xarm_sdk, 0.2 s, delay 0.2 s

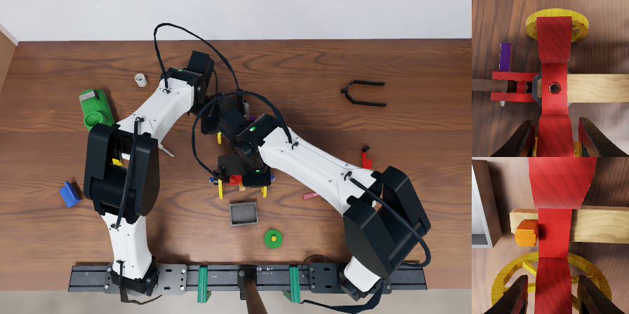R 254 -18 89, -2 0 -100, 100 3 -2, 30. L 401 48 90, 1 -50 -87, -100 -3 1, 29. Camera 56 27 794, 34 0 -94, 0 -100 0
right.set_servo_cartesian([254.1, -17.8, 89.1, -178.6, 0.0, 91.9])
right.set_gripper_position(278)
left.set_servo_cartesian([401.0, 48.2, 90.0, 179.5, -30.0, -88.0])
left.set_gripper_position(269)

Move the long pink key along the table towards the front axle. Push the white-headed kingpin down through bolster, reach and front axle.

right.set_servo_cartesian([253.9, -17.4, 90.0, -178.7, -0.5, 91.9])
right.set_gripper_position(463)
left.set_servo_cartesian([401.4, 49.6, 88.1, 179.6, -29.7, -88.2])
left.set_gripper_position(445)
